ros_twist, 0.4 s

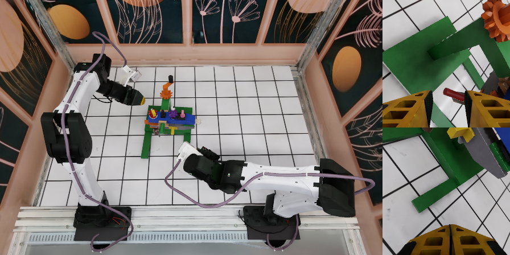R 190 -30 148, 72 31 -62, 66 -58 48, 0. L 397 179 183, 10 -70 -71, -58 -62 53, 29. Camera -167 -5 967, 49 -1 -87, -1 -100 1

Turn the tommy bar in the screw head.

right_twist: {linear: {x: -0.006, y: 0.112, z: -0.046}, angular: {x: -0.31, y: -0.31, z: 0.09}}
right_gripper: {position: 0.000}
left_twist: {linear: {x: -0.023, y: 0.006, z: -0.085}, angular: {x: -0.14, y: 0.42, z: -0.02}}
left_gripper: {position: 0.029}
